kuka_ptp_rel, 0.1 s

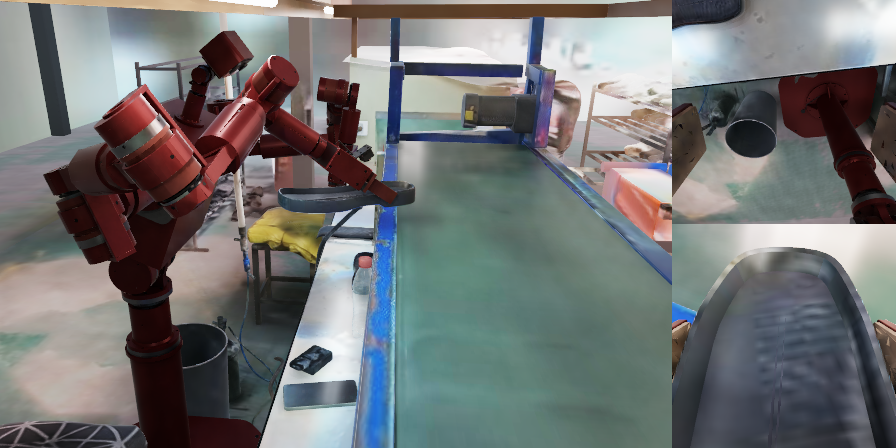R joints 42 50 17 -114 72 77 54, 476 -215 474, 74 33 -58, 41 -91 0, 74. L joints -28 83 -24 -88 -104 116 -80, 354 199 318, -16 1 -99, -11 -99 0, 74. Camera 497 -1214 768, -10 93 -34, 99 10 0

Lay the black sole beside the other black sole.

R: PTP_REL {A1 0.03, A2 3.12, A3 0.29, A4 -0.05, A5 -0.27, A6 0.03, A7 1.15}
R: GRIP(32.4)
L: PTP_REL {A1 -1.50, A2 0.87, A3 0.05, A4 2.18, A5 -0.75, A6 -0.15, A7 -3.22}
L: GRIP(74.0)
